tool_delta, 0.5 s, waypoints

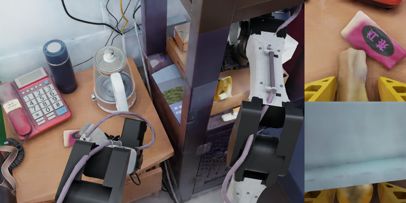R 209 719 604, -10 89 44, 98 0 22, 46. L -173 903 432, -68 60 42, 52 0 85, 46. Camera 916, 0 83 55, 100 0 0

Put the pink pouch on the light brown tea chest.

R500500500500500500499 L494492504502498501485
